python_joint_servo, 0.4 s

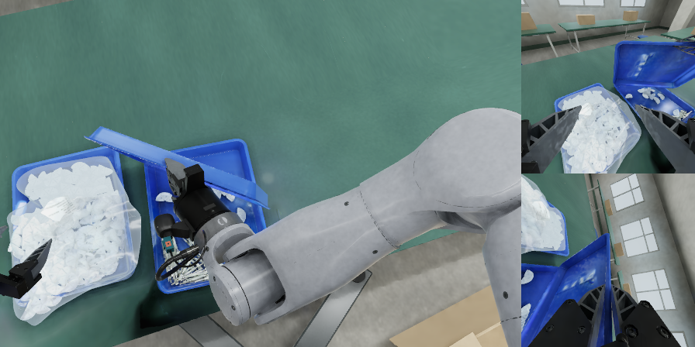R joints -4 -84 -37 -104 62 37 -69, 444 158 276, 87 47 -17, 28 -18 94, 6. L joints 138 -44 -133 -111 -40 27 -38, 353 400 238, 76 -32 -57, -37 -93 2, 83. Camera 152 38 858, 41 -5 -91, -12 -99 0
right.servo_j([-0.073, -1.472, -0.649, -1.820, 1.076, 0.649, -1.199])
right.gripper.move(0.006)
left.servo_j([2.414, -0.769, -2.324, -1.939, -0.694, 0.465, -0.661])
left.gripper.move(0.083)

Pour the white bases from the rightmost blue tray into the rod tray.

right.servo_j([-0.006, -1.220, -0.456, -1.818, 1.223, 0.505, -0.900])
right.gripper.move(0.000)
